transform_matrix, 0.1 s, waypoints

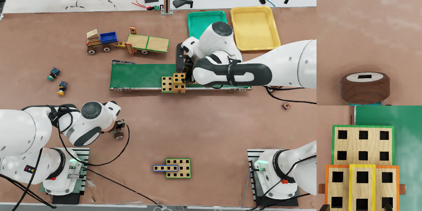R 406 -89 182, 1 27 -96, 100 -1 0, 54. L 166 276 52, 1 3 -100, 29 -96 -2, 56. Camera -22 4 1024, 31 4 -95, 1 -100 -4
right matrix: 0.006 1.000 0.006 0.406 0.963 -0.008 0.268 -0.089 0.268 0.004 -0.963 0.182; gripper: 0.054
left matrix: 0.957 0.291 0.005 0.166 0.291 -0.956 0.027 0.276 0.013 -0.024 -1.000 0.052; gripper: 0.056

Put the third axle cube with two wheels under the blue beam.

right matrix: 0.004 1.000 0.002 0.406 0.964 -0.005 0.267 -0.088 0.267 0.001 -0.964 0.181
left matrix: 0.948 0.318 -0.003 0.164 0.318 -0.948 0.007 0.267 -0.001 -0.008 -1.000 0.046; gripper: 0.057
